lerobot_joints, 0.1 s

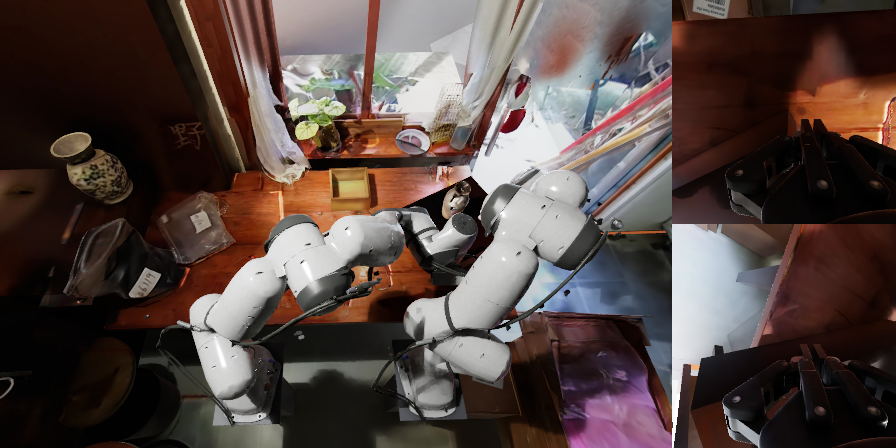R joints -34 24 -10 -118 17 119 -80, 382 -590 76, -13 38 -92, -38 83 40, 11. L joints -64 34 -3 -99 4 135 -67, 275 -341 94, 3 -2 -100, 6 100 -2, 10. Camera -198 0 1203, 52 0 -85, -2 -100 -1
{"right_j1.pos": -33.9, "right_j2.pos": 23.8, "right_j3.pos": -10.4, "right_j4.pos": -117.9, "right_j5.pos": 16.6, "right_j6.pos": 118.7, "right_j7.pos": -80.1, "right_grip.pos": 12, "left_j1.pos": -63.5, "left_j2.pos": 34.2, "left_j3.pos": -3.2, "left_j4.pos": -99.0, "left_j5.pos": 3.8, "left_j6.pos": 135.1, "left_j7.pos": -66.7, "left_grip.pos": 12}

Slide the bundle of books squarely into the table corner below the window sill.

{"right_j1.pos": -33.9, "right_j2.pos": 23.8, "right_j3.pos": -10.4, "right_j4.pos": -117.9, "right_j5.pos": 16.6, "right_j6.pos": 118.7, "right_j7.pos": -80.1, "right_grip.pos": 12, "left_j1.pos": -69.9, "left_j2.pos": 37.8, "left_j3.pos": 0.4, "left_j4.pos": -92.0, "left_j5.pos": 2.6, "left_j6.pos": 129.8, "left_j7.pos": -87.7, "left_grip.pos": 12}
